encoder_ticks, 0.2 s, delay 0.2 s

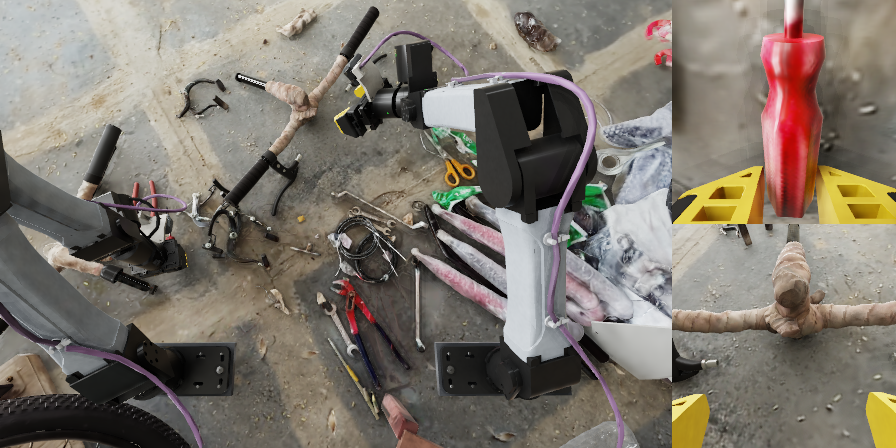R joints 14 147 93 6 -37 -27, 526 -31 149, 36 72 -60, 85 -52 -11, 78. L joints 26 133 36 5 0 13, 197 372 24, -4 -1 -100, 23 -97 0, 22. Camera 84 0 799, 26 0 -97, 0 -100 0
2212,3720,3104,2111,1628,1746,78,2349,3563,2462,2101,2043,2201,22

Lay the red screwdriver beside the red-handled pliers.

2212,3720,3104,2111,1628,1746,79,2356,3583,2480,2124,2046,2202,0
